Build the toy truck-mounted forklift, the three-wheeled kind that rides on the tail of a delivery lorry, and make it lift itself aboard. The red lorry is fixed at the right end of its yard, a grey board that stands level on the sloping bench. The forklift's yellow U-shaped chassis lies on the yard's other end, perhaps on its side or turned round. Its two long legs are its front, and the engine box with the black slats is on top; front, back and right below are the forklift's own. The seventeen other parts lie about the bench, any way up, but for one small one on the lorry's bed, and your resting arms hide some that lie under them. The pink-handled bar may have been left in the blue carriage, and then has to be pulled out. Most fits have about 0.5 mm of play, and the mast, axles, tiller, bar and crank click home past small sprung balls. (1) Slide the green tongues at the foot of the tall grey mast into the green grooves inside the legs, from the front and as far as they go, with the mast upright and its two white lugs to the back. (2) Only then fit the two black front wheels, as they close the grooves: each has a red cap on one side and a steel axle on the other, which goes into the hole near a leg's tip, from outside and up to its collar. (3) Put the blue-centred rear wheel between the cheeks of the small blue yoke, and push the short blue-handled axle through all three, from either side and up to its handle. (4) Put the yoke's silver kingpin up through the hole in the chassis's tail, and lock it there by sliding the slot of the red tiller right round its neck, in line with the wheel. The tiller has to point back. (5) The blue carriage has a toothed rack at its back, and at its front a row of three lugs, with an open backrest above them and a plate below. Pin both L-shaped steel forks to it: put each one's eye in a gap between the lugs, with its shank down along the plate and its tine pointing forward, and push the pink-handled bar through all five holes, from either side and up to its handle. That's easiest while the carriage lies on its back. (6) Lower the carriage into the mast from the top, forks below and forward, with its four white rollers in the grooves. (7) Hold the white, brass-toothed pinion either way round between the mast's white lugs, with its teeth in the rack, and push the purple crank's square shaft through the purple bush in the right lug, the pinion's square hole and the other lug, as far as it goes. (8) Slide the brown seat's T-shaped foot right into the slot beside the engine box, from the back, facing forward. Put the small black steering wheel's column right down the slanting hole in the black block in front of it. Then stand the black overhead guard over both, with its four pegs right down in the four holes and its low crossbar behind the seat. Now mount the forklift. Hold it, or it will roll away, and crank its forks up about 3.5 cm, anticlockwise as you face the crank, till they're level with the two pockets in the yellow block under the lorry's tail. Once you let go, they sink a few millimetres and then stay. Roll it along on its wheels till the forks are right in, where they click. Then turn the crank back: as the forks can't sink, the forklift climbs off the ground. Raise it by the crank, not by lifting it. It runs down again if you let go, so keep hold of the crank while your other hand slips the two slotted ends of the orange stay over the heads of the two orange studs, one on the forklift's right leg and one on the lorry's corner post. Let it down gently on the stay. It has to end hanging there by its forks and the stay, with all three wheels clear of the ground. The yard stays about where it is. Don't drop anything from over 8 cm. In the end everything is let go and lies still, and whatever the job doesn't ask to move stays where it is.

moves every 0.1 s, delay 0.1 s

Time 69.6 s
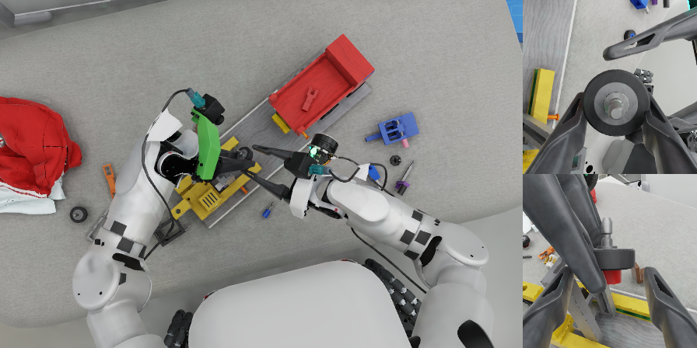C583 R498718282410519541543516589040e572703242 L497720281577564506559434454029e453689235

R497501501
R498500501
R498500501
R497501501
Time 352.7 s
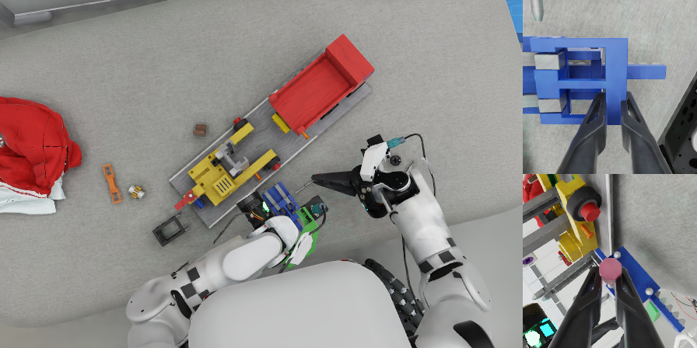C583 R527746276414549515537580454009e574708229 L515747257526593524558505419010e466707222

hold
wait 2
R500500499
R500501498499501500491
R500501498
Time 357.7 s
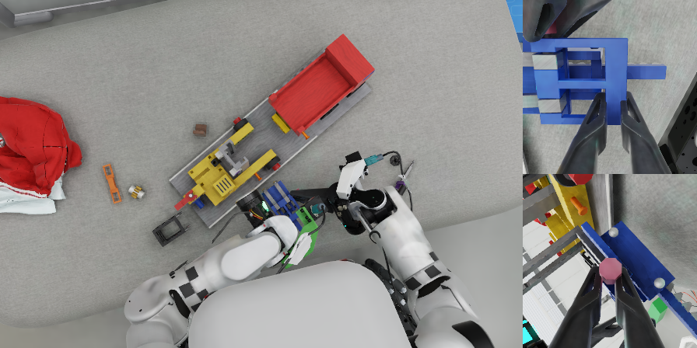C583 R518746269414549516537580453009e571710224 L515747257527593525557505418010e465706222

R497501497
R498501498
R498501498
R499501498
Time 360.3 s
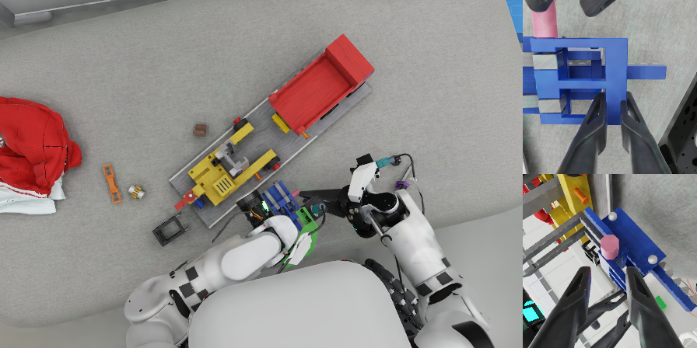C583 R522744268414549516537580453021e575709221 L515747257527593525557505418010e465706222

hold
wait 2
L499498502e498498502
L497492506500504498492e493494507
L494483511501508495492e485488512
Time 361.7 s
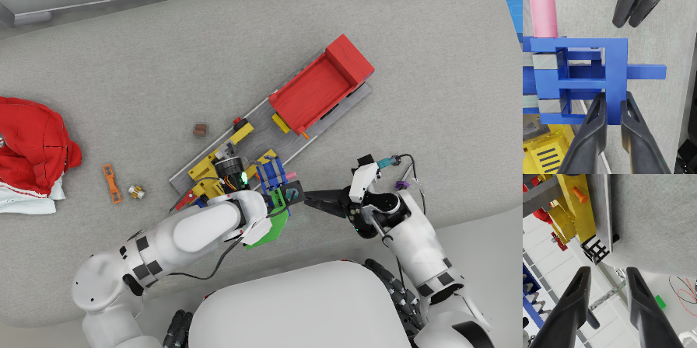C583 R522744268414549516537580453021e575709221 L509726264547587517534501406009e451691232

hold
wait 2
R501500500501500499500e501500500
R504502500503499496500e502499499
R508505499505498492500e504498498
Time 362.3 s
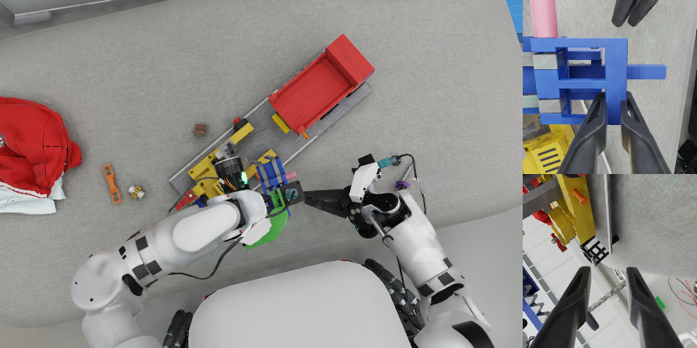C583 R523744268415550517538580454021e575709221 L509726264547587517533500406010e451691232

R512506500507498488500e506497497
R515507501510498485500e508496496
R518507502513498483500e510496495
R521506502515497480500e511495494
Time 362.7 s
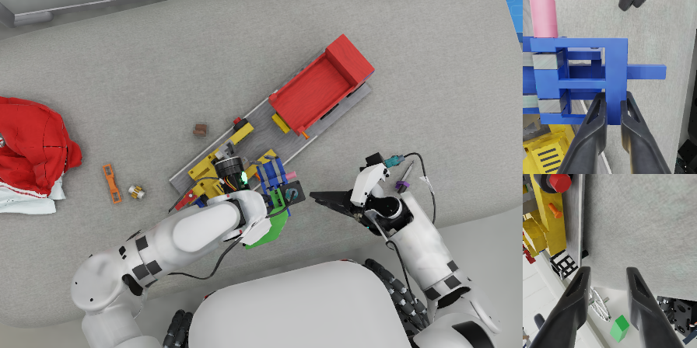C583 R529747269428565523557575468021e579707220 L509726264547587517533500406010e451691232

R523503503517496479500e512494494
R524499505519496478500e513493494
R524495507521495478500e513492495
R522490508522494478500e513491495
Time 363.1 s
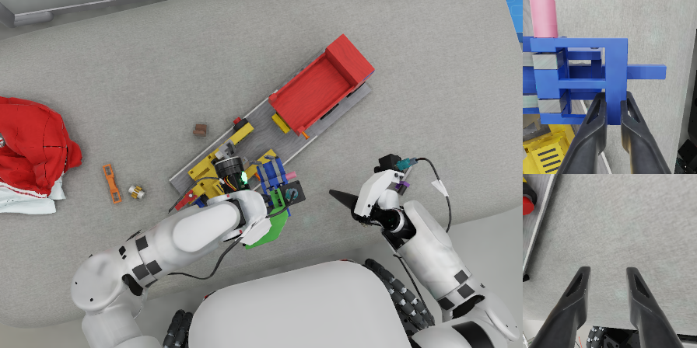C583 R538747271447576538579561489021e583705218 L509726264547587517533500406010e451691232

R520485509524494479500e513491495
R517480509525493480500e513490495
R513476507525493481500e512489495
R508472506526492484500e512489496
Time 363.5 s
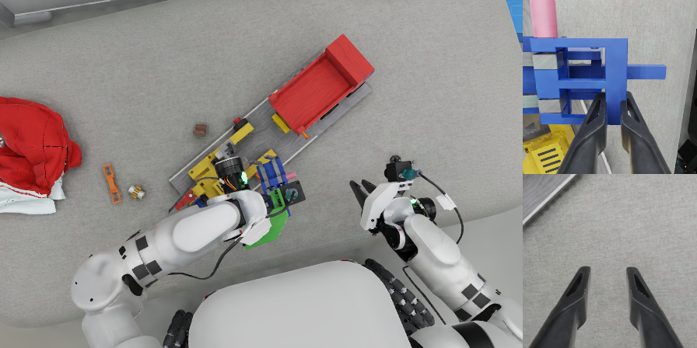C583 R547738276467569565594528518021e589701216 L509726264547587517533500406010e451691232

R504470505525491486500e511489497
R501469503524491487500e510490497
R498469500523492489500e509490497
R495470498521492491500e508490498
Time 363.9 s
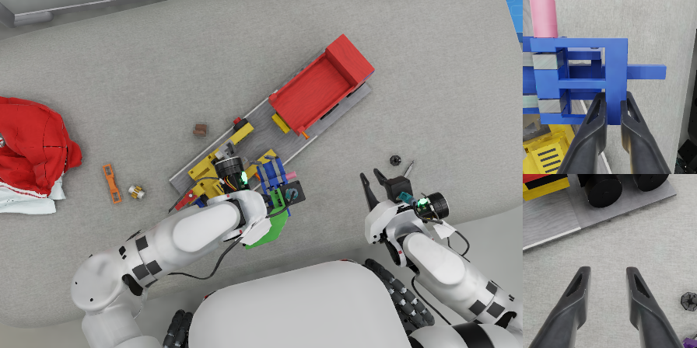C583 R548726277469550581594502534021e593697214 L509726264547587517533500406010e451691232

R494473496519492493500e507491499
R494476495516493495500e506492498
R494481495513494496500e504494499
R496485496509496497500e503496499
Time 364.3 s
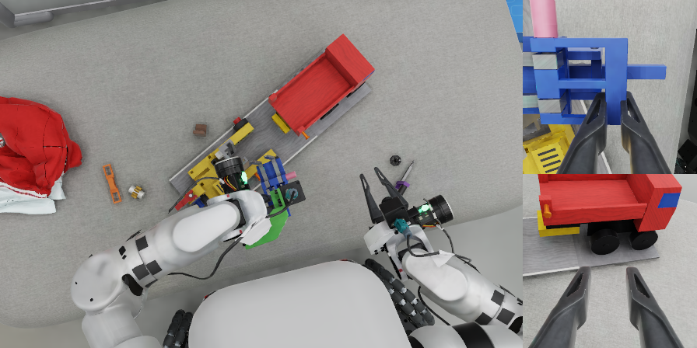C583 R545715276464531588589483542021e595694214 L509726264547587517533500406009e451691232

R498492497505498498500e502497499
R499497499e501499500
hold
hold
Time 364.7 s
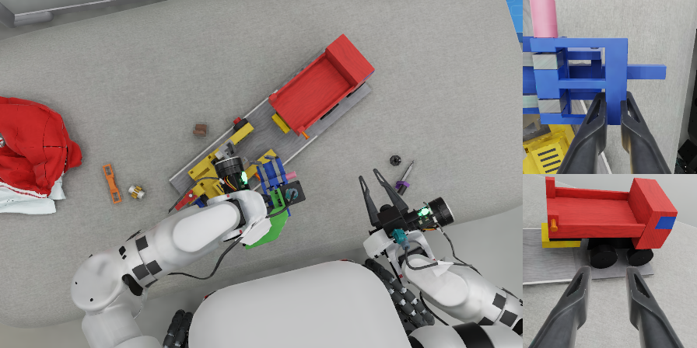C583 R544713275462526589587478544021e596693214 L509726264547587517533500406009e451691232

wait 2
R499498501502499500500e500500501
R497495504507497498500e500501504
R493492507513494496500e498503508
R488489509519491494500e497504512
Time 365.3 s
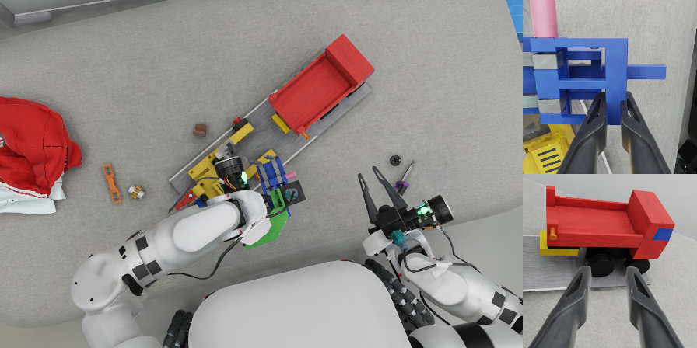C583 R543711276460519589585473544021e596693215 L509726264547587517533500406009e451691232

R483487509524488491500e496505515
R478487506527485489500e495505517
R474488502530481488500e494504519
R472492497531478486500e493503521
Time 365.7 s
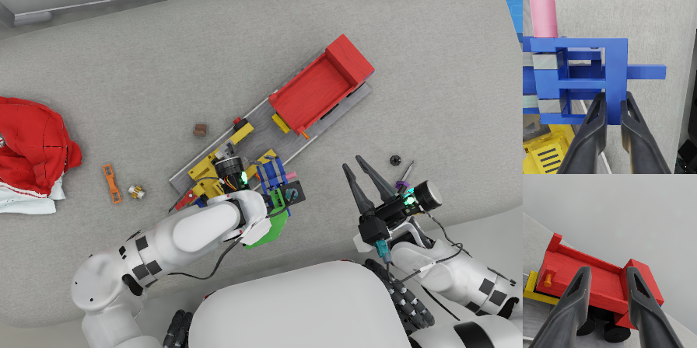C583 R535705279443493582570444545021e594695222 L509726264547587517533500406010e451691232

R471497491531476484500e493501522
R471504487530473482500e493499523
R475512485529472480500e493498523
R481519485526473479500e493496522
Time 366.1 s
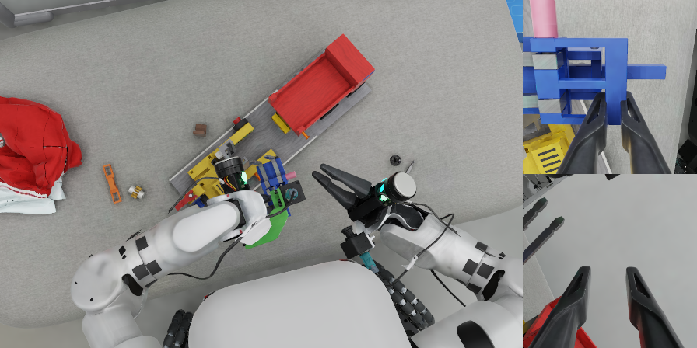C583 R521706273410482540531409528021e591695232 L509726264547587517533500406010e451691232

R488524486523474478500e494495520
R495526489520477478500e494494517
R500525492516480480500e495494515
R504522495512484482500e496494512
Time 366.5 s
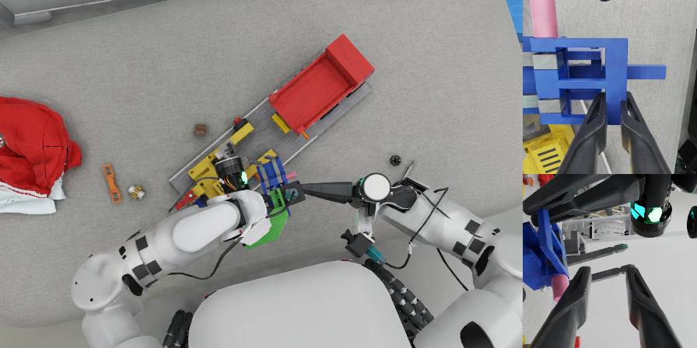C583 R518716268400503507498400506021e589693239 L509726264547587517533500406010e451691232

R505517498508489486500e497496509
R504510499504493492500e498498505
R501504500502497497500e499499502
hold
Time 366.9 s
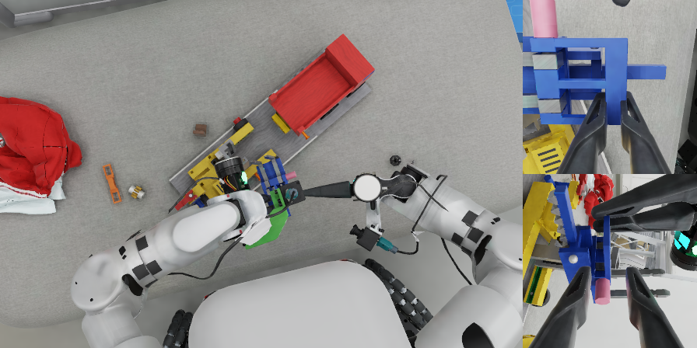C583 R520722267402519493481402494021e588691242 L509726264547587517533500406010e451691232

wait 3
R499500500
R498500501
R498500501
R498501500
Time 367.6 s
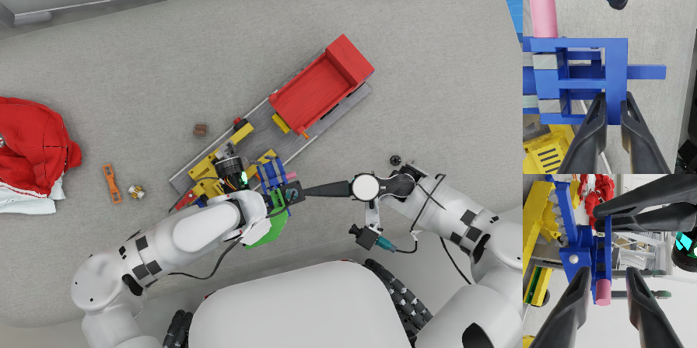C583 R519722267402520493481402493021e587692242 L509726264547587517533500406010e451691232

R497501500
R497501500
R497501500
R497501500
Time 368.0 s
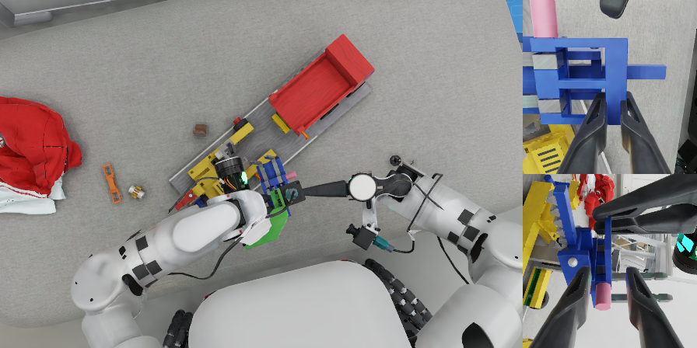C583 R518722267402520493481402493021e586692243 L509726264547587517533500406010e451691232

R497500500
R497500499
R497501499
R497501499
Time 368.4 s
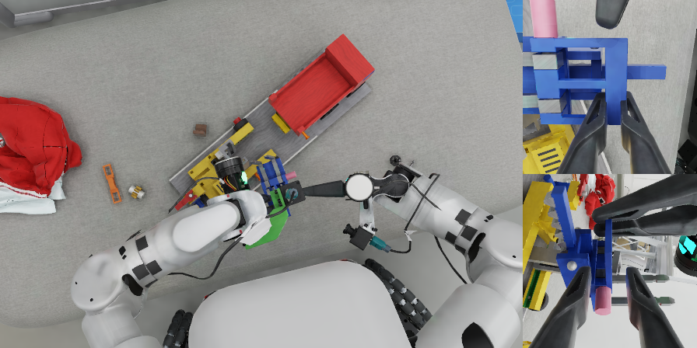C583 R517722267402520493481402493021e586693243 L509726264547587517533500406010e451691232

R497501500
R497500500501500500500
R497500500
R497500499
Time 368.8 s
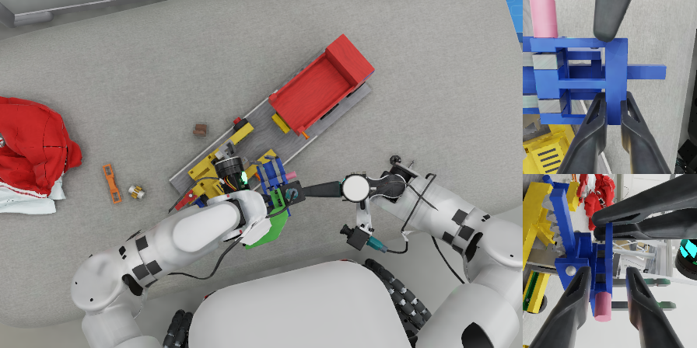C583 R516723267402520493481402493021e585693243 L509726264547587517533500406010e451691232

R497501499
R497501500
R498500500
R498500500
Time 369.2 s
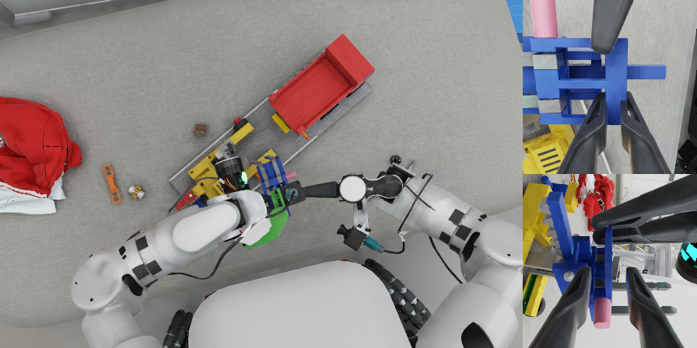C583 R515723267402520493481402492021e584694243 L509726264547587517533500406010e451691232

R497500499
R497501499
hold
hold
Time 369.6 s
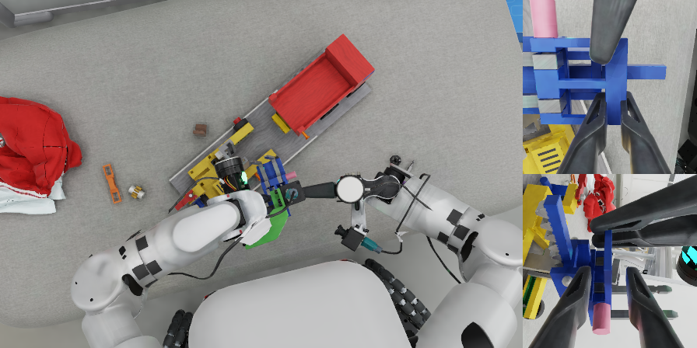C583 R514723267402520493481402492021e584694243 L509726264547587517533500406010e451691232

hold
hold
R500500500500500500478
R500500500500500500478
R500500500500500500491
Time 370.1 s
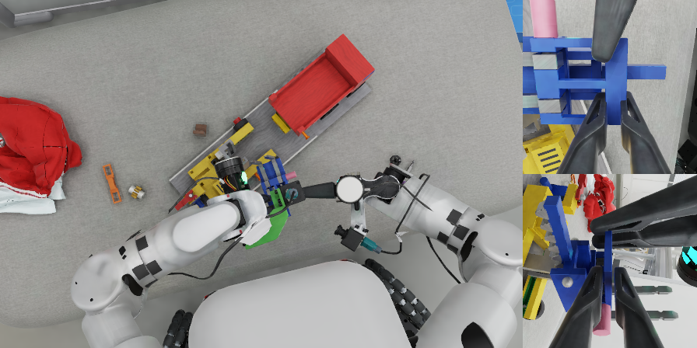C583 R514723267402520493481402492006e584694243 L509726264547587517533500406010e451691232

hold
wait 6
L500500500500500500514
L500500500500500500509
L500500500500500500505
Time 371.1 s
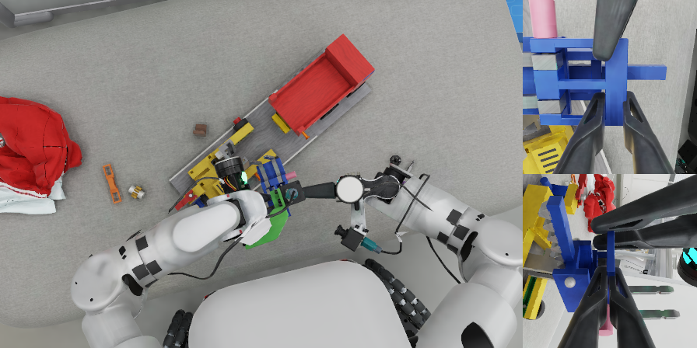C583 R514723267402520493481402492004e584694243 L509726264547587517533500406015e451691232

hold
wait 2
L498497499
L496494499
L492488499
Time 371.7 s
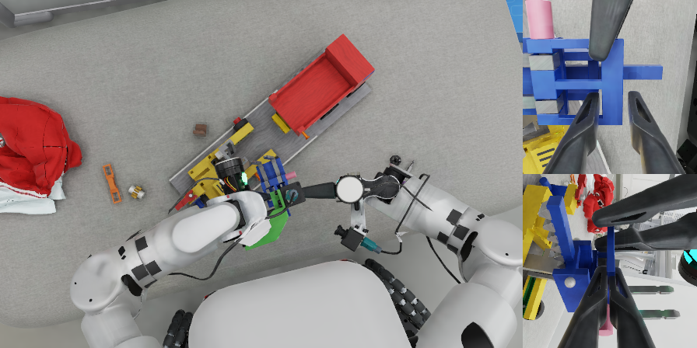C583 R514723267402520493481402492004e584694243 L509725264547586517533500406018e450690232

L490483498
L493489499
L497497500
hold
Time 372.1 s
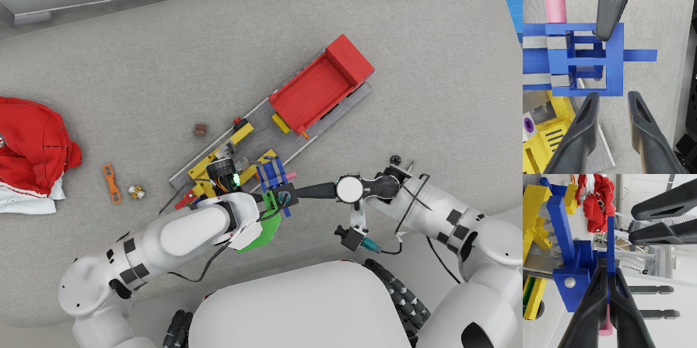C583 R514723267402520493481402492004e584694243 L506720263547586517533500406018e448688232

hold
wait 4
L498500501e498499499
L494499503503499497500e493498496
L489497504507497494500e485496491
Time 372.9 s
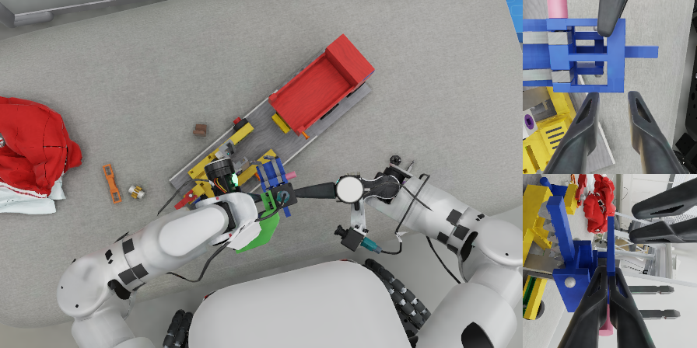C583 R514723267402520493481402492004e584694243 L505720263548586518534501406018e446688231

L483496503510497493500e480494486
L480494501511497492500e477492482
L479492499512497491500e476490479
L479490496512497491500e477489476
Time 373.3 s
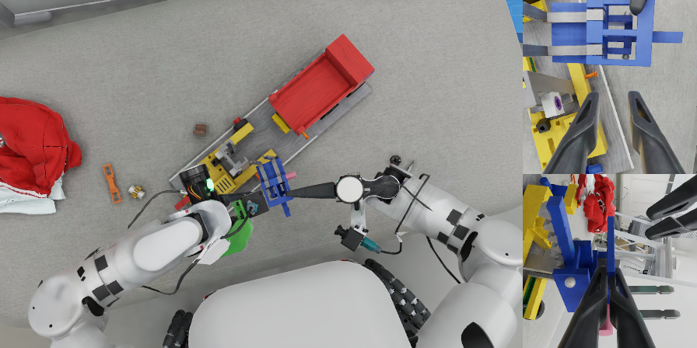C583 R514723267402520493481402492004e584694243 L498716264558573535539513409018e437684224

L480488493512498491500e479488475
L482487491511499492500e482487476
L486488490509500494500e486488479
L490490492507500495500e490490484
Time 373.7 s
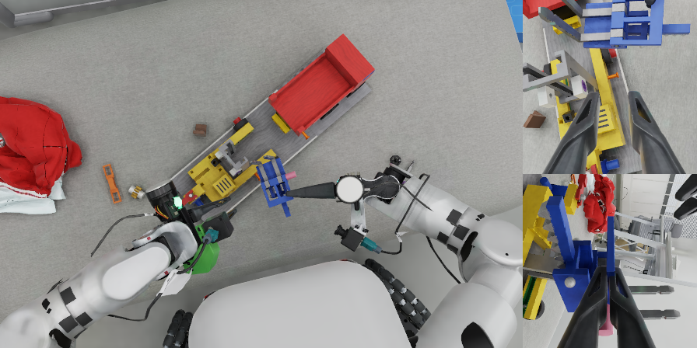C583 R514723267402520493481402492004e584694243 L491711262565560546543522412018e430680216

L494494495504500497500e495494490
L498498498e498498496
hold
hold
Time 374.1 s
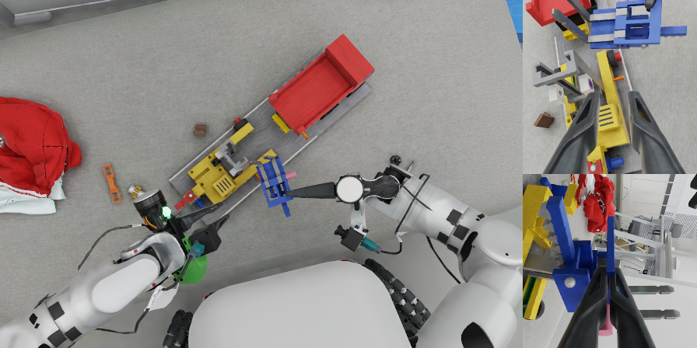C583 R514723267402520493481402492004e584694243 L489709260567555549543525413018e428678212

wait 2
L500501501e500501500
L500502506502500498500e501502502
L499504513504501496500e503504505
L499506518506501496500e505506508
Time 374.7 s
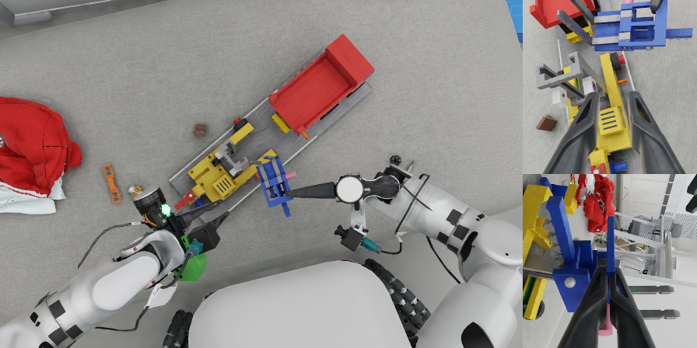C583 R514723267402520493481402492004e584694243 L489710262568553551544526414018e428679213

L499507521507501496500e507508510
L499509522507503495500e508509511
L498512522507503495500e509509512
L497514520507504496500e510509513
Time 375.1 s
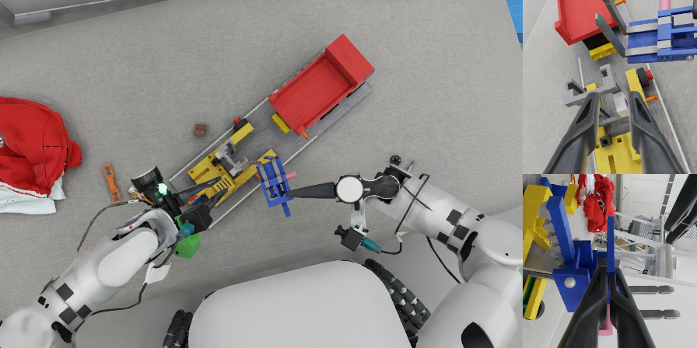C583 R514723267402520493481402492004e584694243 L488713271573542554544532416018e431682217

L498513517507505497500e511509512
L498513515507505497500e512509512
L499514511505506497500e512509511
L499514507503506498500e512508510
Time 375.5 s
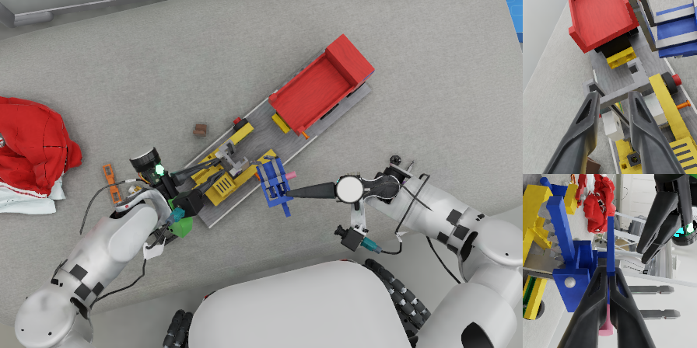C583 R514723267402520493481402492004e584694243 L487718278579532552539539417018e436685222

L499512505502505498500e510506509
L499510503502505499500e509505507
L500506503501504499500e507504505
L500504502e504502503
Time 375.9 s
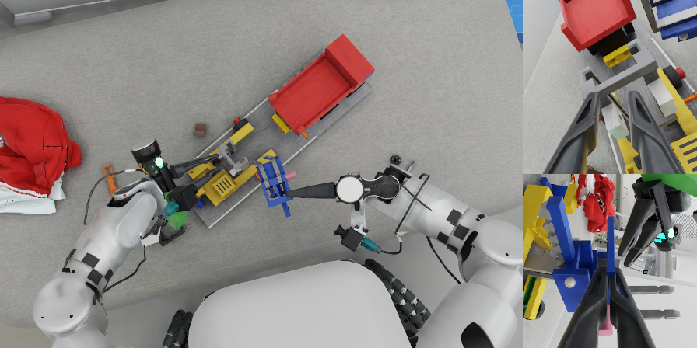C583 R514723267402520493481402492004e584694243 L486723280584528547534541415018e440688225

Le501501501
hold
hold
hold
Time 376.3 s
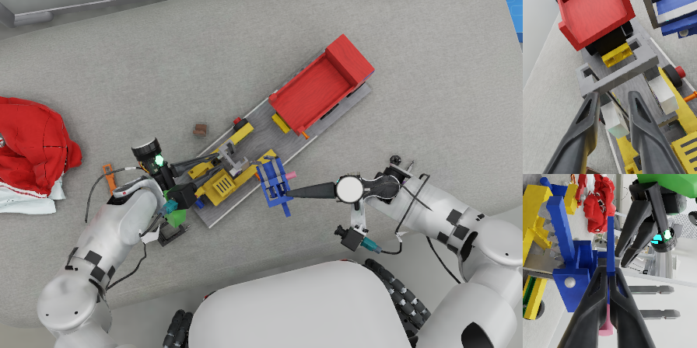C583 R514723267402520493481402492004e584694243 L486723280584528546533541415018e441689225

hold
R501498502e501499500
R504495504e503497500
R505494504e503496500
R503496502e502498500
hold
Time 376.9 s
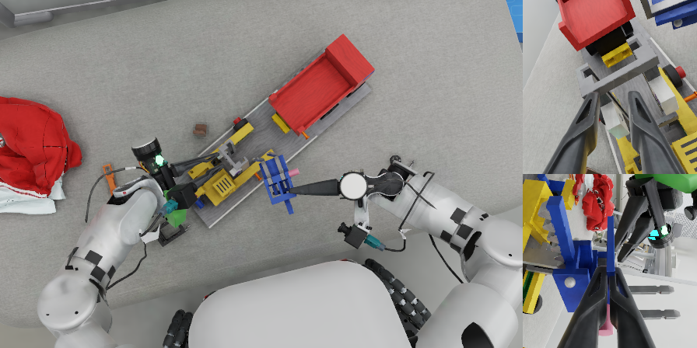C583 R515722268402520493481402492004e585693243 L486723280584528546533541415018e441689225

hold
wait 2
R498498501499501502497e499501500
R493492504497505506497e497503500
R486483508495510511497e495506499
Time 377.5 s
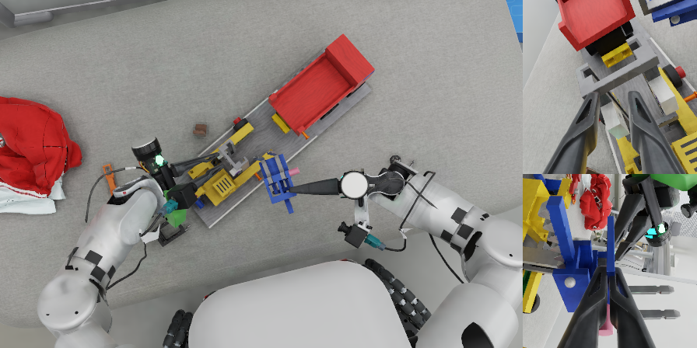C583 R515720268402517495483402494004e584694243 L486723280584528546533540415018e441689225

R480476512492514516497e492508498
R479471516488517520497e489511498
R481468519485520523497e488512497
R485468521480523524497e486513496
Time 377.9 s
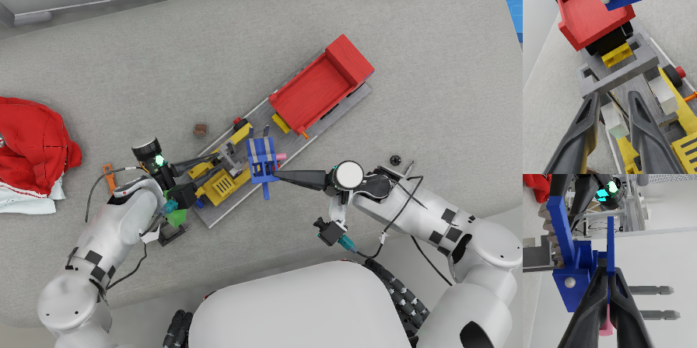C583 R506708276403490522513402513004e580698242 L486723280584528546533540415018e441689225

R489472523475523524497e485514494
R494479523472522523497e483514493
R497486521468521521497e483513493
R498495517465518519497e483512492
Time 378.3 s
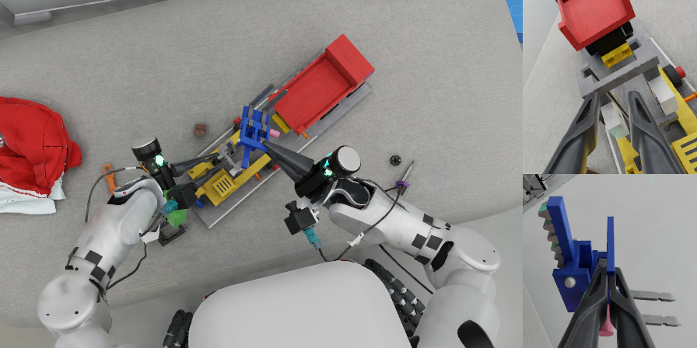C583 R504700285421478557548420536004e575703240 L486723280584528546533540415018e441689225

R498502511464515518497e483512491
R497508505464511516497e483511491
R495511500465507513497e484509491
R493511495468504511497e485508492
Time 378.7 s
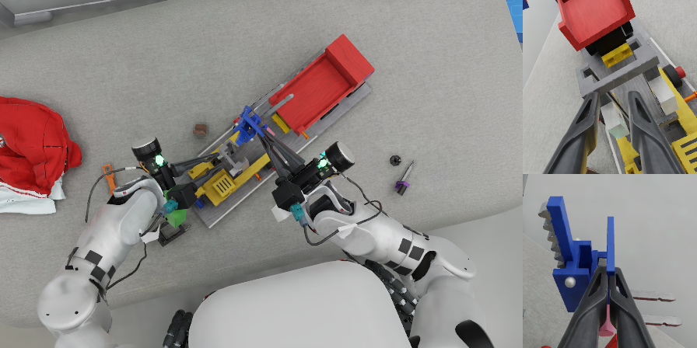C583 R503702290438499579573461557004e568707236 L486723280584528546533540415018e441689225

R492509491472501509497e487506492
R492508490477500507497e489505494
R493506491484499506497e492503495
R496503495491499503497e495502497
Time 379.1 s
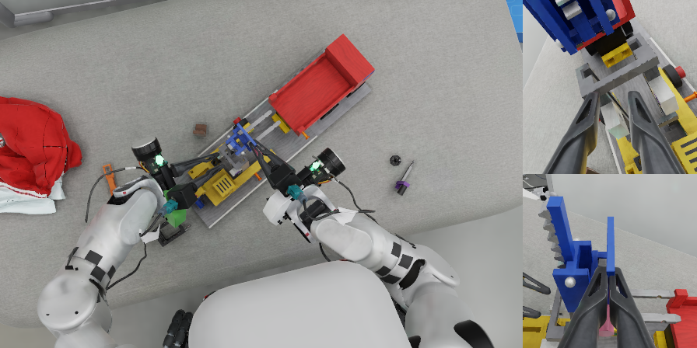C583 R500706286438522575576494564004e563710234 L486723280584528546533540415018e441689225

R498500498497500501497e498501499
hold
hold
hold
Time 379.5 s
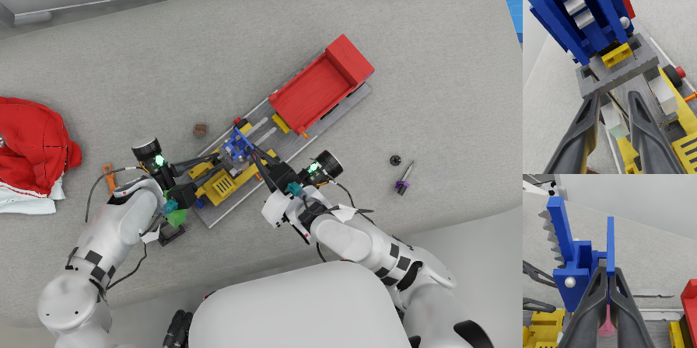C583 R499707285438525574576499565004e562710233 L486723280584528546533540415018e441689225

hold
R500500501
R501501502
R501502502499500499497
R501503501
R501504501
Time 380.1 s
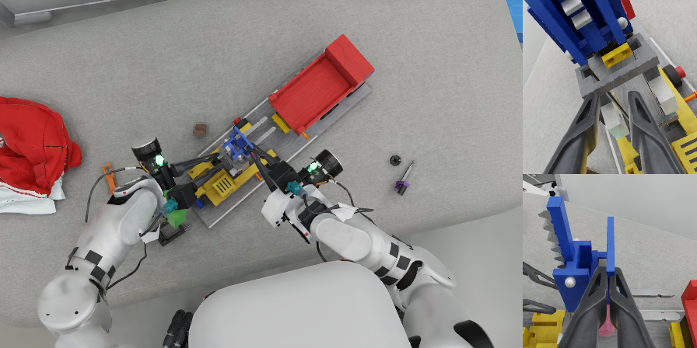C583 R499707286438525574576500565004e562710233 L486723280584528546533540415018e441689225

R501504501
R501504500
R501504500
R501505500
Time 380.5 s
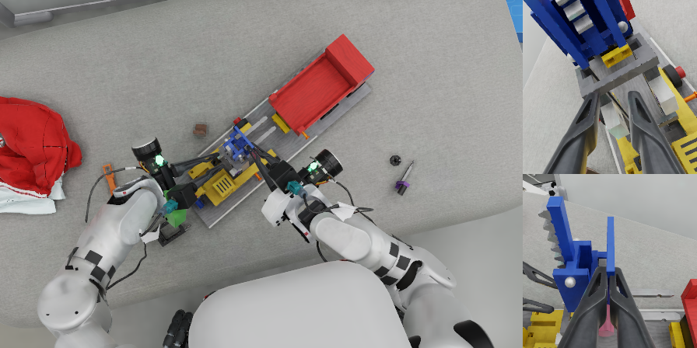C583 R499707286438525574576499565004e562710233 L486723280584528546533540415018e441689225

R501504500
R500504500
R500505500
R500504499
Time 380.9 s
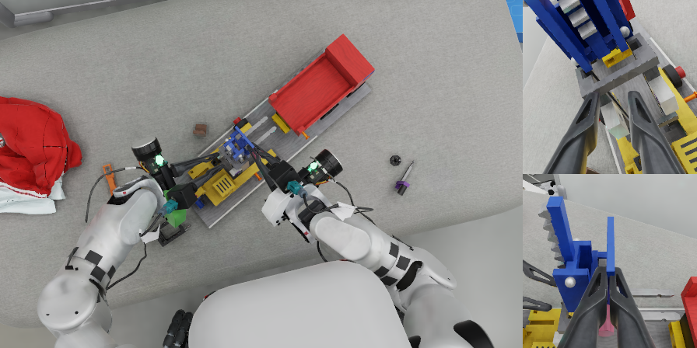C583 R499708286438525574576499565004e562710233 L486723280584528546533540415018e441689225

R500503499
hold
hold
hold
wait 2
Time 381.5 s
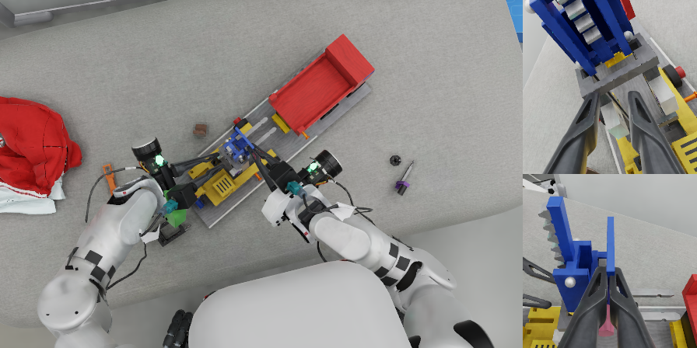C583 R499709286438526574576499565004e562710232 L486723280584528546533540415018e441689225

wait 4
R500501500
R500502500
R500502500
R500503500
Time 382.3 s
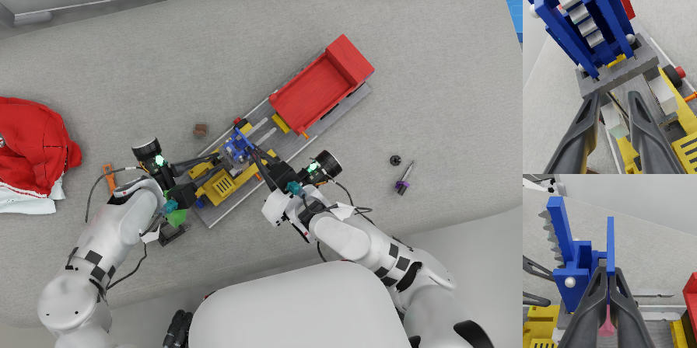C583 R499710286438526574576499565004e562710232 L486723280584528546533540415018e441689225

R500503500
R500502500
R500502500
R500503500
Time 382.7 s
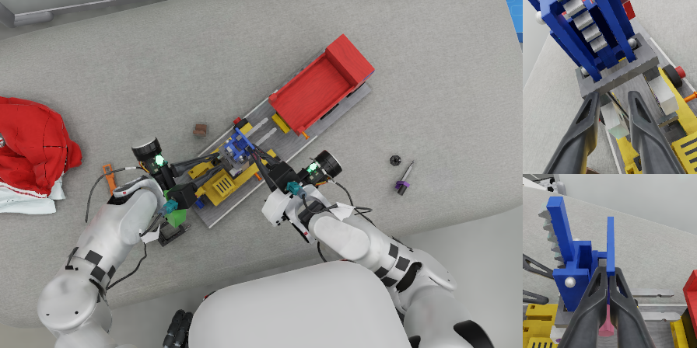C583 R499711286438526574576499565004e562710232 L486723280584528546533540415018e441689225

R499503499
R499503499
R500503500
R500503500
